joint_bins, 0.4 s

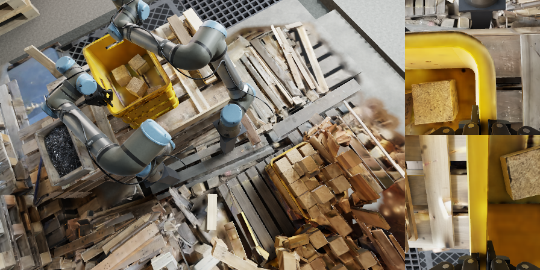R joints -61 -119 -61 -81 82 -152, 727 -66 290, 18 -4 -98, 0 100 -4, 10. L joints -71 -77 -104 -102 91 199, 356 268 292, -24 -3 -97, 0 100 -4, 10. Camera -332 -16 1306, 27 -6 -96, -48 -87 -8

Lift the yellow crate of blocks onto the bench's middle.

128 128 126 130 128 128 0 128 128 126 130 128 128 0
